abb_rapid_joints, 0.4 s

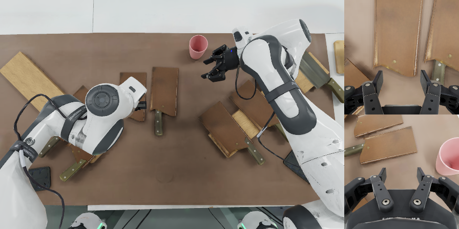R joints 11 34 -3 -79 45 113 -82, 704 -139 132, -2 64 -77, 96 -21 -20, 64. L joints -21 8 -11 -112 8 125 -35, 553 157 127, 11 5 -99, 4 -100 -4, 63. Camera 436 -8 860, 12 0 -99, -1 -100 0
T_ROB_R: MoveAbsJ [10.8,34.3,-3.0,-79.4,45.1,113.1,-82.2], vmax, fine, tool0;
T_ROB_R: g_MoveTo 63.8;
T_ROB_L: MoveAbsJ [-20.6,7.9,-11.1,-112.4,8.3,125.3,-34.7], vmax, fine, tool0;
T_ROB_L: g_MoveTo 63.1;

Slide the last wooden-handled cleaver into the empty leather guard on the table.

T_ROB_R: MoveAbsJ [9.9,26.5,-6.9,-88.8,42.0,113.3,-80.3], vmax, fine, tool0;
T_ROB_R: g_MoveTo 63.5;
T_ROB_L: MoveAbsJ [-20.1,5.6,-11.4,-115.7,4.8,126.0,-32.8], vmax, fine, tool0;
T_ROB_L: g_MoveTo 63.4;
